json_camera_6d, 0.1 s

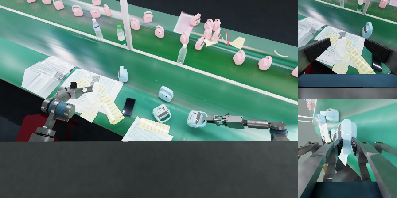R 370 138 934, -72 2 69, 57 58 58, 23. L -409 -81 904, -2 -30 95, 100 -2 2, 93. Base. Camera 1015, 0 -48 -88
{"right": {"position": [0.370, 0.138, 0.934], "rotation": [0.386, -0.816, 0.431, 0.570, 0.578, 0.583], "gripper": 0.023}, "left": {"position": [-0.409, -0.081, 0.904], "rotation": [-0.014, -0.954, -0.301, 1.000, -0.020, 0.018], "gripper": 0.093}, "base": [0.000, 0.000, 0.000]}

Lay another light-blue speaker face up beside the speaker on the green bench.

{"right": {"position": [0.338, 0.161, 0.938], "rotation": [0.568, -0.729, 0.381, 0.403, 0.650, 0.644], "gripper": 0.000}, "left": {"position": [-0.409, -0.081, 0.904], "rotation": [-0.014, -0.954, -0.300, 1.000, -0.020, 0.019], "gripper": 0.093}, "base": [0.000, 0.000, -0.002]}
